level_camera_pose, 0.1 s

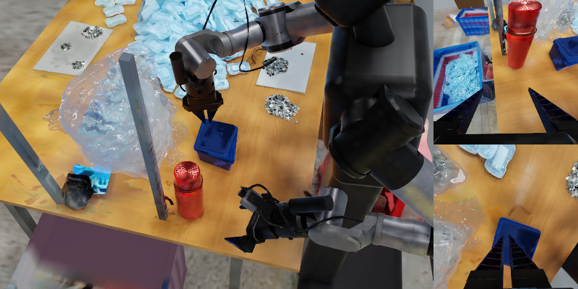R -31 1040 940, 8 99 13, 99 -10 8, 12. L 49 1032 565, -74 59 32, 40 1 92, 103. Camera 1139, 0 78 63, 100 0 0
R492760485508599513599490508012 L512758391426559532540501592103

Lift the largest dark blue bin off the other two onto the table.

R492760485513598514598490484012
